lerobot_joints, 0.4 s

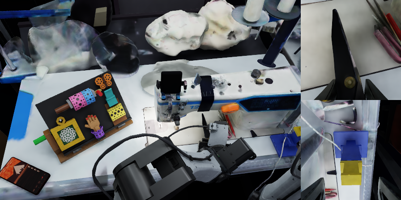R joints -45 98 91 -82 0 46, 219 -432 166, 1 -1 -100, -100 2 -1, 60. L joints -69 108 58 -5 -39 -43, 250 -144 48, 75 -18 -64, -23 -97 1, 31. Camera -95 109 820, 58 -7 -81, -13 -99 0
{"right_j1.pos": -45.2, "right_j2.pos": 98.5, "right_j3.pos": 91.4, "right_j4.pos": -82.4, "right_j5.pos": -0.1, "right_j6.pos": 45.5, "right_grip.pos": 61, "left_j1.pos": -68.7, "left_j2.pos": 108.3, "left_j3.pos": 57.9, "left_j4.pos": -5.3, "left_j5.pos": -39.3, "left_j6.pos": -43.5, "left_grip.pos": 31}

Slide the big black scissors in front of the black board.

{"right_j1.pos": -45.2, "right_j2.pos": 98.5, "right_j3.pos": 91.4, "right_j4.pos": -82.4, "right_j5.pos": -0.1, "right_j6.pos": 45.5, "right_grip.pos": 62, "left_j1.pos": -68.6, "left_j2.pos": 108.6, "left_j3.pos": 57.9, "left_j4.pos": -4.5, "left_j5.pos": -39.2, "left_j6.pos": -43.2, "left_grip.pos": 12}
